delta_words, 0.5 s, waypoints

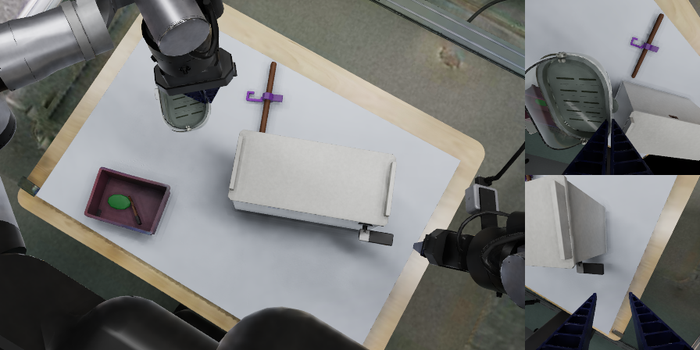R 279 947 66, -27 93 23, 94 31 -16, 43. L -93 898 312, 9 99 -6, 98 -8 16, 6. Camera 1125, 0 98 20, 100 0 0

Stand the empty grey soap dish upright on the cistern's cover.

R right 22 up 16 near 9 tipaway 0 open 7 L right 72 up 27 near 43 ccw 7 tipright 1 close 6
